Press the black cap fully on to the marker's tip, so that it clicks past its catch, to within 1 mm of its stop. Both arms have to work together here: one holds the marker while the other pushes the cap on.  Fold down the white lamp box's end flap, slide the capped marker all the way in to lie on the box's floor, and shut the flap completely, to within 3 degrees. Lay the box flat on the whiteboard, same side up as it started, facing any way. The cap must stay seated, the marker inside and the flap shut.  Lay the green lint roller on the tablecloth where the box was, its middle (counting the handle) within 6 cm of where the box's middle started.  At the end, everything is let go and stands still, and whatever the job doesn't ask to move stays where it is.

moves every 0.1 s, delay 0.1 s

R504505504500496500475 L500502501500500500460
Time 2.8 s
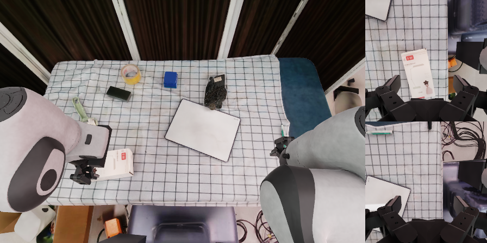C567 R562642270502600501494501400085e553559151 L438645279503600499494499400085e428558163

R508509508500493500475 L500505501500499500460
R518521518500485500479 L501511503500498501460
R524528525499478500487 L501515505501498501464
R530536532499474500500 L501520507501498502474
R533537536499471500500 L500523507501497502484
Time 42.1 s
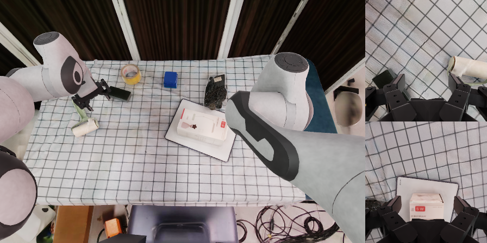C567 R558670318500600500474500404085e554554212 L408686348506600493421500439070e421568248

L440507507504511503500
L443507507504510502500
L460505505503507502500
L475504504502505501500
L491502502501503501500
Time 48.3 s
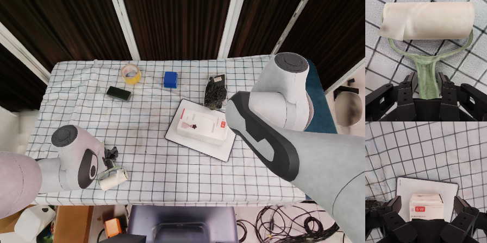C567 R558670318500600500474500404085e555554211 L419711293501600500411501455040e426557228

L500500502500500500526
L500500502500500500517
L500500502500500500508
hold
hold
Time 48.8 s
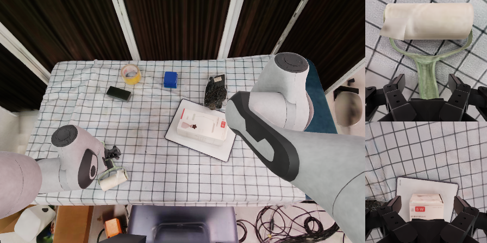C567 R558670318500600500474500404085e555554211 L419711293501600500411501455070e426557228

hold
hold
hold
hold
L500494500500500500515
L500488500500500500515
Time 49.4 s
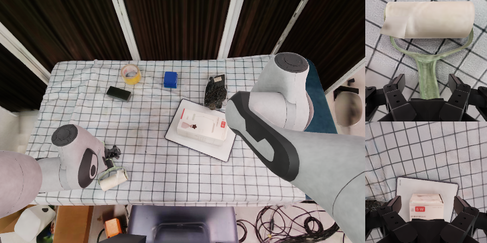C567 R558670318500600500474500404085e555554211 L419711293501600500411501455071e427556227

L500472500500500500512
L501462499
L501455498
L501456497
L501459498
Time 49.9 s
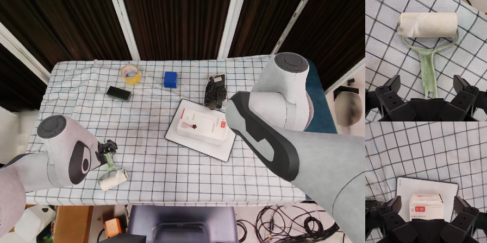C567 R558670318500600500474500404085e555554211 L419695294500600500411500455085e431552212

L501461499
L501471499
L501481498
L501494498
hold
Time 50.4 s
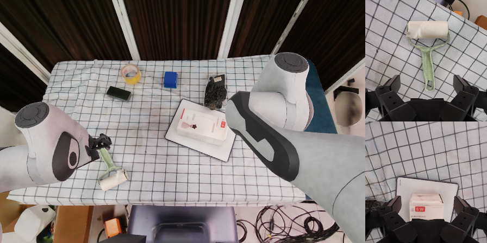C567 R558670318500600500474500404085e555554211 L419679293500600500411500455085e434551196

hold
hold
hold
hold
hold
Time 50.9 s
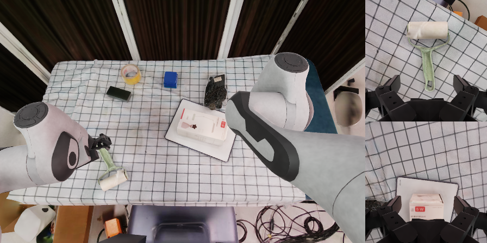C567 R558670318500600500474500404085e555554211 L419679293501600500411501455085e434551196

hold
hold
hold
hold
hold
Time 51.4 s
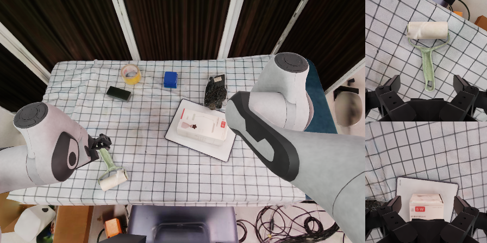C567 R558670318500600500474500404085e555554211 L420679293501600500411501455085e434551196

hold
hold
hold
hold
hold
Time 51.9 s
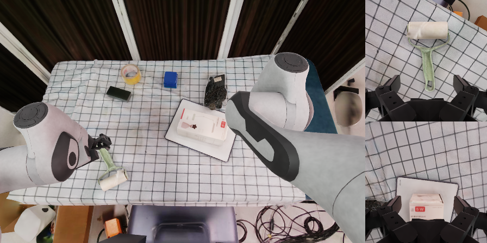C567 R558670318500600500474500404085e555554211 L420679293501600500411501455085e434551196

done
